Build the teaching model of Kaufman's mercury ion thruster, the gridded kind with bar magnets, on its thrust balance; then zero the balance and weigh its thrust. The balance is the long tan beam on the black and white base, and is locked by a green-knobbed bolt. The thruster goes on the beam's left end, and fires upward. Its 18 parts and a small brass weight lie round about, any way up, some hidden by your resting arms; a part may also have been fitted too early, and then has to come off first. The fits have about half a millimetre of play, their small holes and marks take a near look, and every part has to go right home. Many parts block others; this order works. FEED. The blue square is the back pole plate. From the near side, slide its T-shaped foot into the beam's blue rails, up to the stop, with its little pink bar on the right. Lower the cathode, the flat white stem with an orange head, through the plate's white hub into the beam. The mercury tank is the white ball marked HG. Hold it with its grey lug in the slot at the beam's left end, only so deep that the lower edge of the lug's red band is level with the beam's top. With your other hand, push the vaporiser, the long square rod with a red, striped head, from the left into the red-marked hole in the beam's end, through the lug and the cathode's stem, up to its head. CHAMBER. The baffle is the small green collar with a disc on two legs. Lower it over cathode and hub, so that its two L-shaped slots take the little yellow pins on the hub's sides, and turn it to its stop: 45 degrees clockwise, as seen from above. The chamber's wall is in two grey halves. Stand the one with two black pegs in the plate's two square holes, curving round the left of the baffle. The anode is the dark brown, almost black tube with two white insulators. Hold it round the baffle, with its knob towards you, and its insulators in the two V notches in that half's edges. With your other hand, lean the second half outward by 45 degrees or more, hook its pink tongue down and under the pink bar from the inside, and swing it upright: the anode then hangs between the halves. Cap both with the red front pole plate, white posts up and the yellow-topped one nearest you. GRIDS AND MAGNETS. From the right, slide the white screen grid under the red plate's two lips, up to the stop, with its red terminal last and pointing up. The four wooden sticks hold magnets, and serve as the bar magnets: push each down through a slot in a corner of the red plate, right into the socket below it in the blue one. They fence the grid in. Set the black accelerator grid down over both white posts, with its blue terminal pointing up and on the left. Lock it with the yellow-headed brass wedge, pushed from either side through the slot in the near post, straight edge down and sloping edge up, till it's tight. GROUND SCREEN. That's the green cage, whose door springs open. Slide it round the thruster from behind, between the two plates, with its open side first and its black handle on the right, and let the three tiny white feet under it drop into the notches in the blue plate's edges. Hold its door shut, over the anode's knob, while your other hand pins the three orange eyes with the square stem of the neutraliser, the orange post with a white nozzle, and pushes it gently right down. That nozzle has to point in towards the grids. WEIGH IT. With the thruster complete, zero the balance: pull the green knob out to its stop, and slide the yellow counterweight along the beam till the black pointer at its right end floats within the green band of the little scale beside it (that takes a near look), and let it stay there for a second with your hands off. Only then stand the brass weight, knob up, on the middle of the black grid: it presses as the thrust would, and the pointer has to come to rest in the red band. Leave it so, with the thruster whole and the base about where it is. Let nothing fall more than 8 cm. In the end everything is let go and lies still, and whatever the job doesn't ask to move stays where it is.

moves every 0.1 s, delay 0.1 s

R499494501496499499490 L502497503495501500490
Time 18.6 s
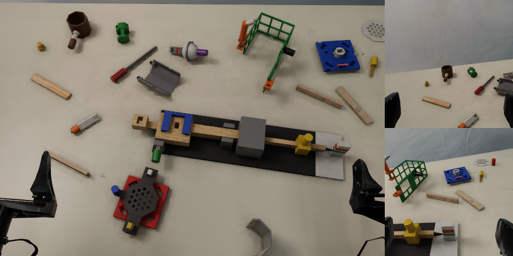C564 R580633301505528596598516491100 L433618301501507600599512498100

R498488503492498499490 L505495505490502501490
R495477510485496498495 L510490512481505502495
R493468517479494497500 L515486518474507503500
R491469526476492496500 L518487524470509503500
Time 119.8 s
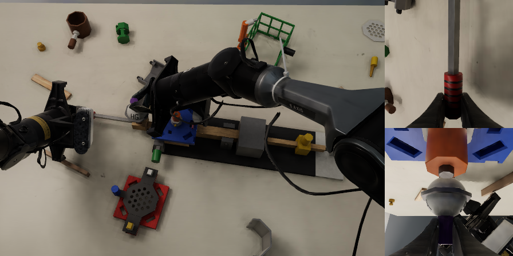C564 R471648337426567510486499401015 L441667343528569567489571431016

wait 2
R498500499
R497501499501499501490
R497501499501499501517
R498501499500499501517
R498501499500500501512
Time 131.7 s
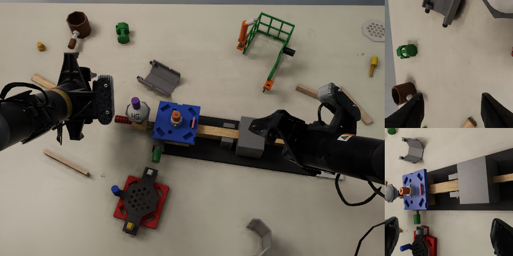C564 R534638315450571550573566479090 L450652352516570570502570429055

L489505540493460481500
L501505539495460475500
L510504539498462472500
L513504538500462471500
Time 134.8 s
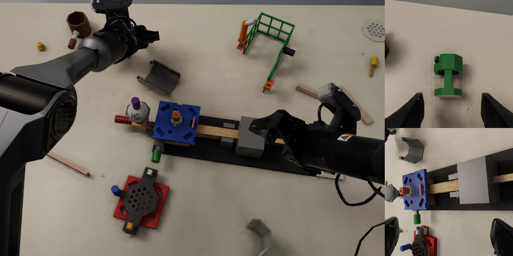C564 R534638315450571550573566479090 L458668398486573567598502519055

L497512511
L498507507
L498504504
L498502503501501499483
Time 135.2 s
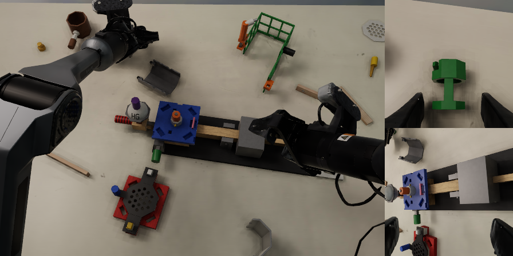C564 R534638315450571550573566479090 L457672401486573566598502518055

L498502502501501499483
L498502502501501499492
L497502502
L497503501
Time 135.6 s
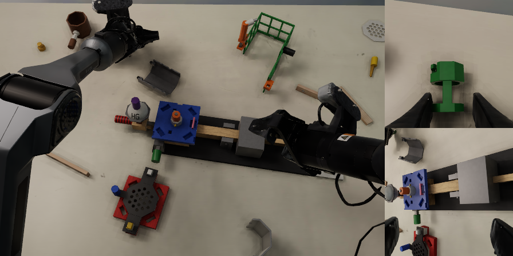C564 R534638315450571550573566479090 L457671402487573567598501518039

L498503500
L499503499499500501461
L500503499499500501461
L500502499500500500473
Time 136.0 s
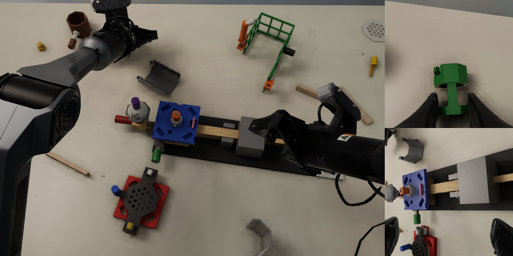C564 R534638315450571550573566479090 L457671402487573568598501518028

L500502499500500500473
L500502499499500500473
L500502499
L500502499
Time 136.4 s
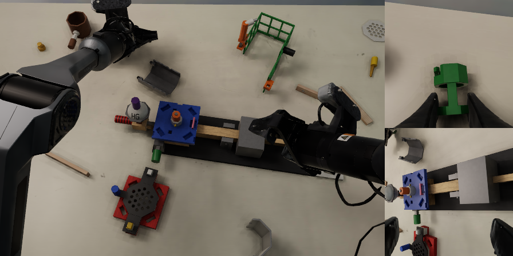C564 R534638315450571550573566479090 L457671402487572568599501517028

L500502499
L499502499
hold
hold
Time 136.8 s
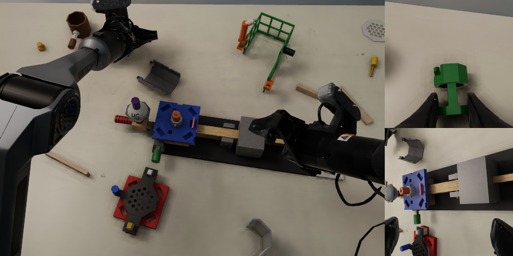C564 R534638315450571550573566479090 L457671402488572568599501517028

hold
L499496499
L499491499
L498481499500499500490
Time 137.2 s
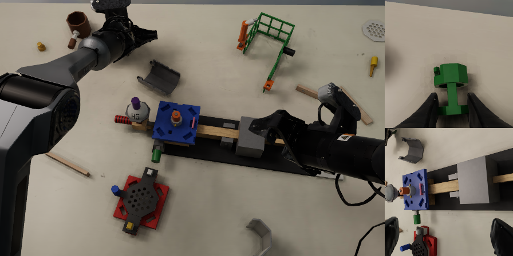C564 R534638315450571550573566479090 L457671402488573568599501517028

L498470499500498499490
L492466496499492494490
L489463495499488489490
L484467491497480480490
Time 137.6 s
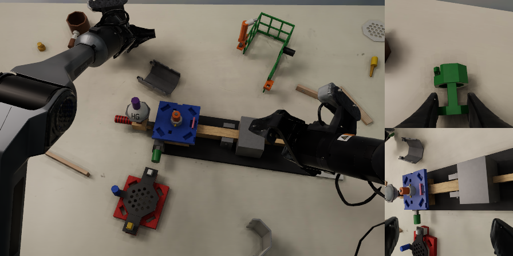C564 R534638315450571550573566479090 L455669399486577563598500522028

L480475486494473475490
L481480481492469470490
L485483478491468468490
L492482477490468467490
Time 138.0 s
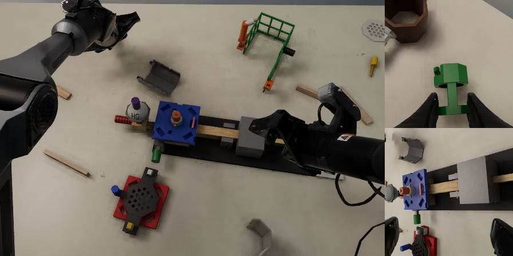C564 R534638315450571550573566479090 L449664393490585552583479551028

L496481477490469466490
L503480478489470465490
L507479479490471464490
L510484482490472463490
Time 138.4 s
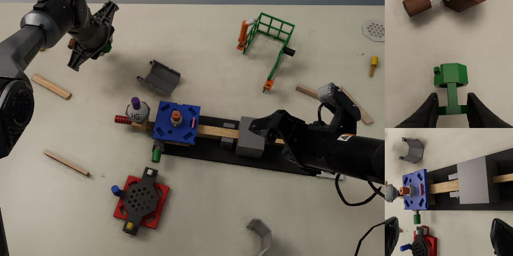C564 R534638315450571550573566479090 L447662385507592539548463579028

L512489485490472463490
L512492491491471464490
L510492495491470464490
L506489500492469465490
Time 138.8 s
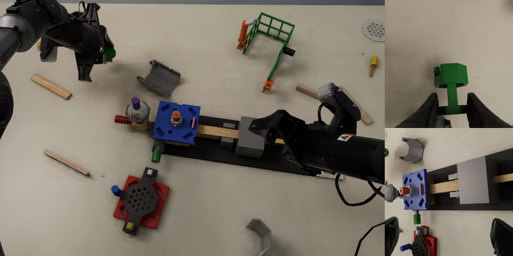C564 R534638315450571550573566479090 L451662379533588533503464593028

L502485504493468465490
L497483508494468467490
L493482512495468468490
L490489512496472475490
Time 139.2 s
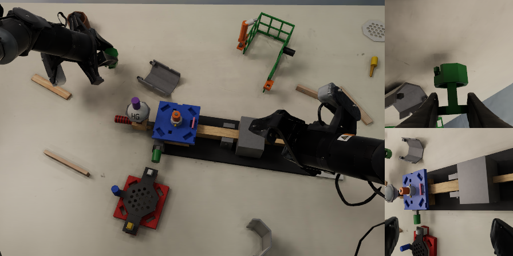C564 R534638315450571550573566479090 L453662378552576540459481589028

L490496511497477480490
L492507508499486489490
L495515505500493494490
L497518503501497499490
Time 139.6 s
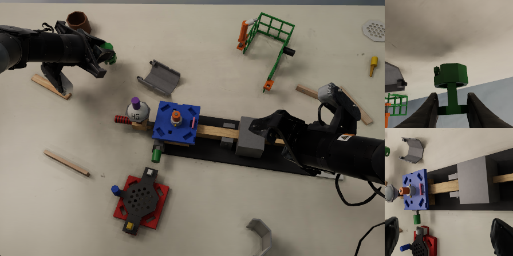C564 R534638315450571550573566479090 L450663381556566550436496577028

L498516502
L498509502
L498504502
L498501502
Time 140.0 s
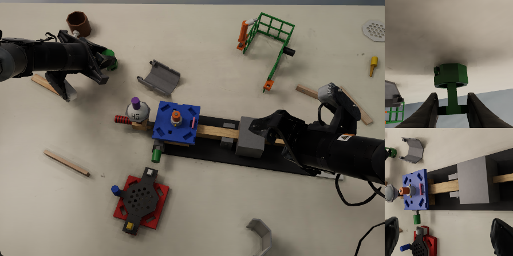C564 R534638315450571550573566479090 L450668381556565551434496575028

L498501501
hold
hold
hold
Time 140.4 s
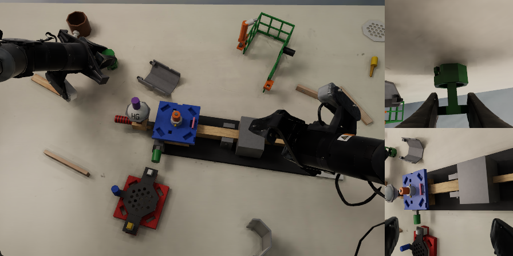C564 R534638315450571550573566479090 L450668381556565552434496575028

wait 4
L499500500500500501517
L499500500500500500517
L499500500500500500513
L502499499
L502498499
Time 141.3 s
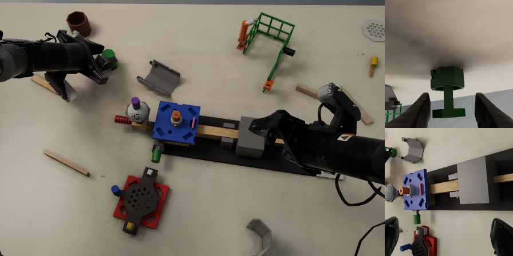C564 R534638315450571550573566479090 L449669382554566552434495575044

L502498499
L502498499
L498495496
L495491493
L489484488500501500500
L484476485502502501500
L488476484504508506512
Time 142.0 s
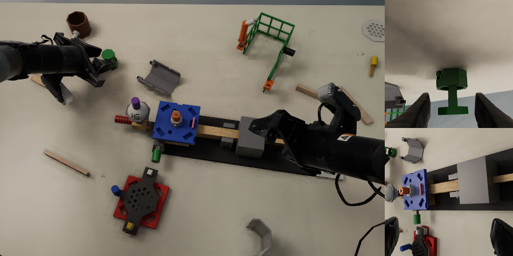C564 R534638315450571550573566479090 L447667379555566551435496575044

L494479485507514510512
L505487487510524517506
L514493489513531522500
L517496492515536526500
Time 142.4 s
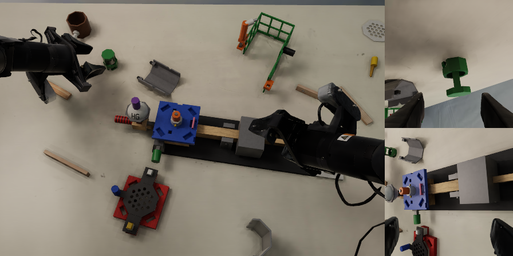C564 R534638315450571550573566479090 L445663374555570546449485585055

L517495495516538527500
L514494497517539527500
L511495497517539527500
L508495499517539528500
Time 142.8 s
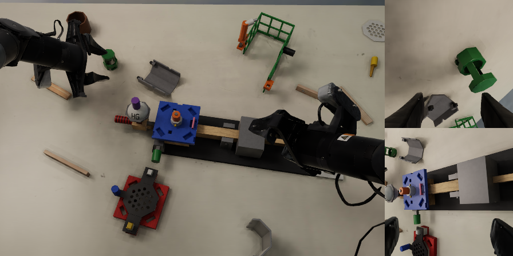C564 R534638315450571550573566479090 L449664371550580534496463593055

L506494501517539528500
L504492503516539528500
L502491505516539528500
L500490507515539528500
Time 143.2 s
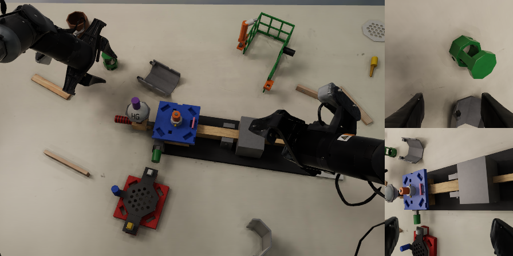C564 R534638315450571550573566479090 L451663371538589526548457577055

L499489509515539528500
L498486512515539528500
L497486513514538529500
L496484515514537529500
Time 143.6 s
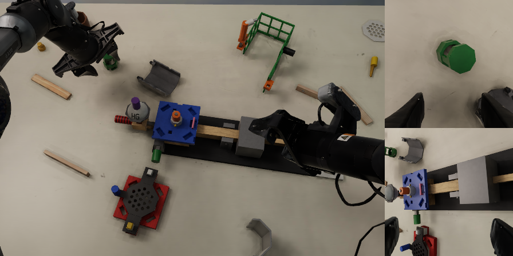C564 R534638315450571550573566479090 L450661373521594525586470540055

L496482516513535529500
L497483515510528524500
L498485514508522518500
L500490510505513510500
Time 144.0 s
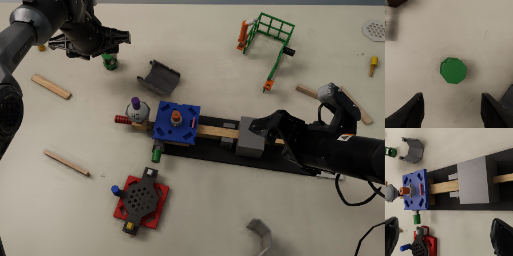C564 R534638315450571550573566479090 L449656377504595531600495503055

L501493507504506505500
L502495505503502502500
L503496504
L504496504
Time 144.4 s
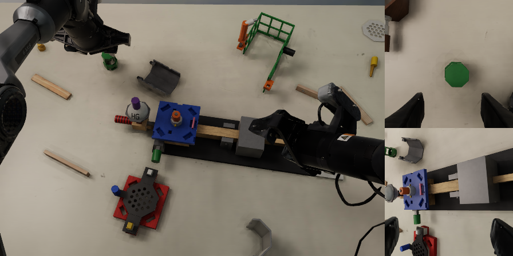C564 R534638315450571550573566479090 L448655378500595532600502495055

L504496504
L503496504
L502496504
L501496504
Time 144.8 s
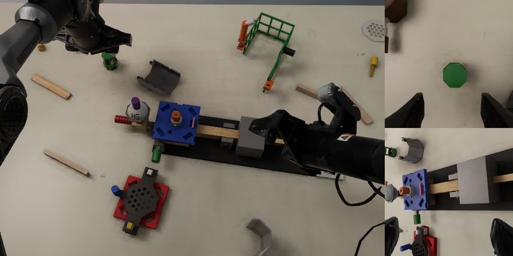C564 R534638315450571550573566479090 L449655378500595533600502494055

L501497503
L501498502
hold
hold
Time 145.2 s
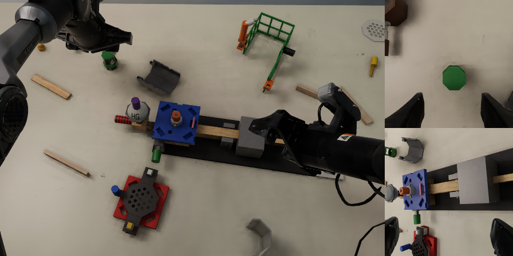C564 R534638315450571550573566479090 L449655379500594534600502494055

hold
L501505502
L501510504
L503521508
L504531510
L503533510
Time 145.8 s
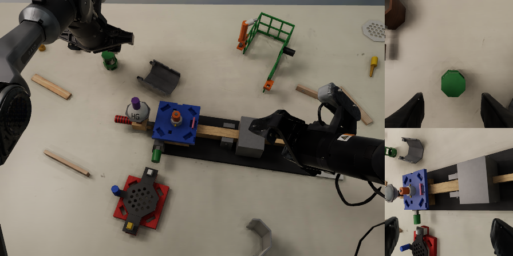C564 R534638315450571550573566479090 L450658381500594535600502494055

L502531509
L500522507
L499514506
L499507503
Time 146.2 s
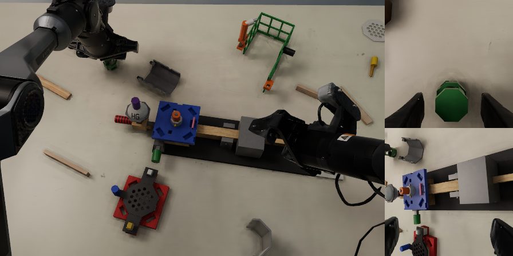C564 R534638315450571550573566479090 L450667383500594534600502494055

L499504501
L498503500499500500484
L498503500499500500484
L498503499499500500492
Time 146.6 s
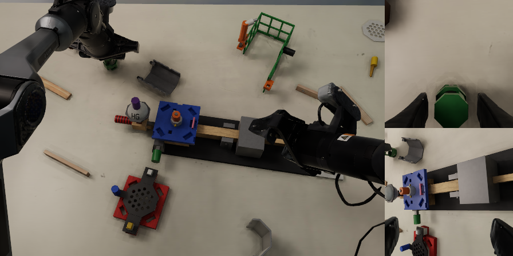C564 R534638315450571550573566479090 L451667384500594535600502494044

L498503499
L498503499
L498503499
L499501499499500500460
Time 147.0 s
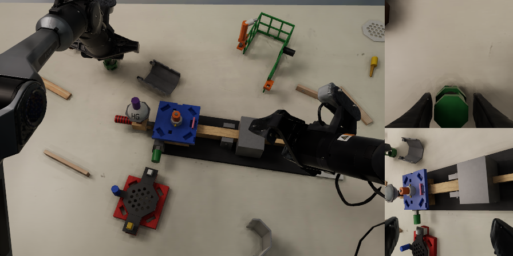C564 R534638315450571550573566479090 L451668384500594534600502494040

L500500499500500500460
L500500499500500500473
L500500499500500500473
L500500499500500500473
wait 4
L500495499
L500489499
L501479499
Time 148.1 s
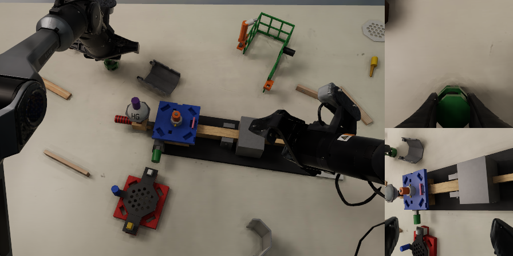C564 R534638315450571550573566479090 L451668384500594534600502494028

L503469498
L512461495
L520457491501501500490
L534458481500502499490
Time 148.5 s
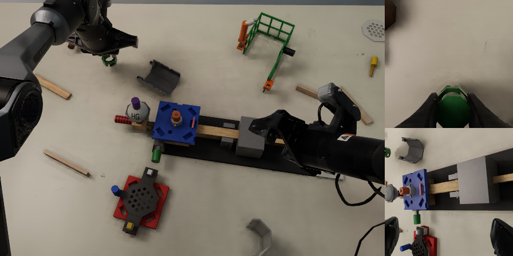C564 R534638315450571550573566479090 L452661382500595533600502494028

L544460473
L548462466500502500490
L547465461500502500490
L544470456
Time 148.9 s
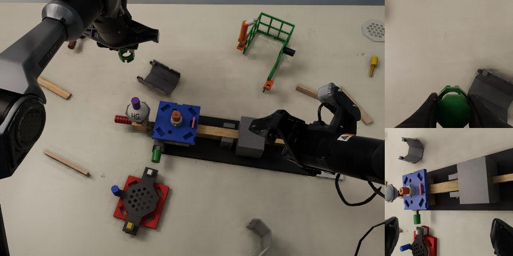C564 R534638315450571550573566479090 L466648374502594533600501491028

L541473454499501501490
L539480450
L538486447500501501490
L534493445500501500490
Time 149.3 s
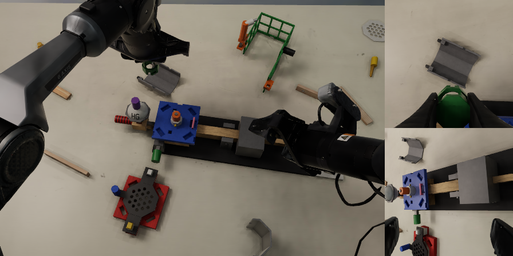C564 R534638315450571550573566479090 L480640359502595532599502488028

L532496444501502500490
L525501455
L519506465503501499490
L511508481
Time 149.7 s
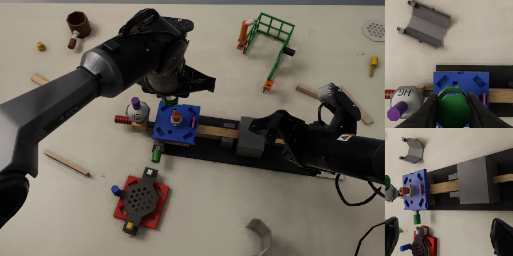C564 R534638315450571550573566479090 L490640341501595532599503486028

L506509492
L504504499
L503500501
L503497501
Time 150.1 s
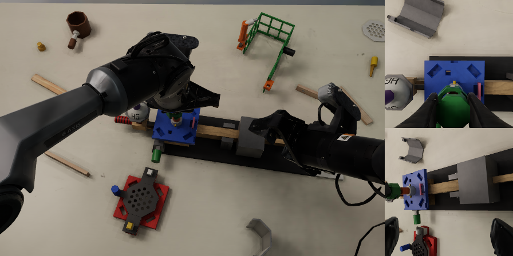C564 R534638315450571550573566479090 L492643337501595533599503486028

L503497501
L503497501
L502497501
L502497501
L502498501
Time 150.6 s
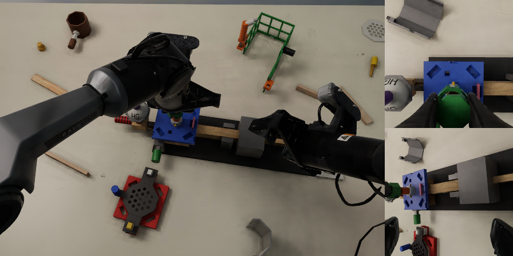C564 R534638315450571550573566479090 L492643338502594533599503486028

hold
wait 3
L500502500
L500506499
L500510499
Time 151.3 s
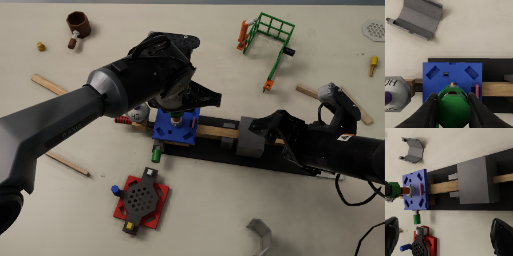C564 R534638315450571550573566479090 L493643338502594534599503486028

L500513498
L499512498
L499510498
L499509498
